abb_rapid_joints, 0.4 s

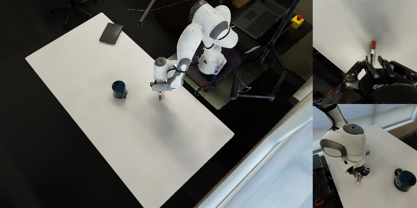R joints 21 21 -27 -150 38 166 87, 393 -96 31, -1 0 -100, 77 -64 -1, 44. Camera 1013 548 1587, -30 -33 -89, -74 67 0
MoveAbsJ [21.2,21.3,-26.9,-150.5,38.3,165.9,86.5], vmax, fine, tool0;
g_MoveTo 43.5;

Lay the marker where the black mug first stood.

MoveAbsJ [17.0,24.1,-21.8,-149.2,42.9,168.4,82.4], vmax, fine, tool0;
g_MoveTo 39.6;
